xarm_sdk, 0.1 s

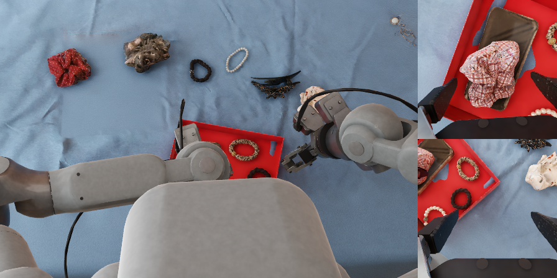R 395 -194 129, 25 18 -95, 57 -82 0, 100. L 362 27 41, 20 5 -98, 24 -97 0, 100. Camera -36 14 1327, 36 -1 -93, -4 -100 0
right.set_servo_cartesian([394.6, -193.9, 129.1, -179.9, -18.1, 34.9])
right.set_gripper_position(850)
left.set_servo_cartesian([361.7, 27.2, 40.8, 179.8, -12.0, 13.9])
left.set_gripper_position(850)

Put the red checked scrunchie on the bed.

right.set_servo_cartesian([394.4, -193.6, 129.4, -179.9, -18.1, 34.9])
left.set_servo_cartesian([361.0, 28.5, 26.7, 180.0, -11.6, 13.9])
